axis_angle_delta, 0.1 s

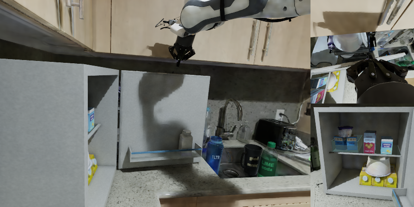R 641 -231 551, 47 -41 -78, -70 -71 -5, 0. Camera 164 495 489, 63 -76 -17, -76 -65 6

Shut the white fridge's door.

position: 3.9 -2.9 -0.9; rotation: 0.29 0.31 0.91 2.3
